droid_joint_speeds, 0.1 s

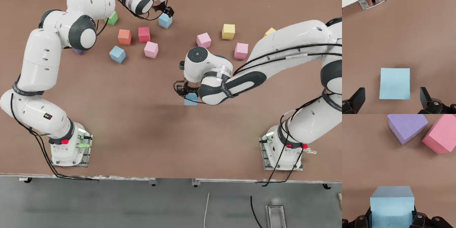R joints 40 3 28 -140 -5 144 71, 176 -78 117, 0 0 -100, 1 -100 0, 54. L joints -25 52 -12 -74 17 147 -13, 712 74 95, 32 -19 -93, -49 -87 0, 86. Camera -311 4 1156, 35 1 -94, 2 -100 -1

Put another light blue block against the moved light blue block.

[0.00, 0.29, -0.04, 0.00, -0.32, 0.26, 0.23, 0.54, -0.03, 0.29, 0.02, 0.25, 0.02, 0.03, 0.01, 0.00]
